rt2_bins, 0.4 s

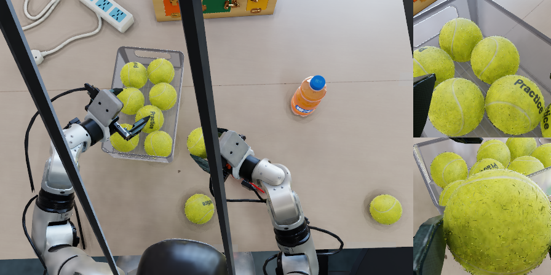R 297 17 120, 40 86 -32, 90 -43 -5, 62. L 362 179 116, 72 -51 -47, -60 -80 -5, 81. Camera 98 -16 932, 25 3 -97, 13 -99 0

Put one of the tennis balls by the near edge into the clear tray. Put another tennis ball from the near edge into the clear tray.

0 130 167 136 127 128 141 120 117 156 155 128 123 130 0
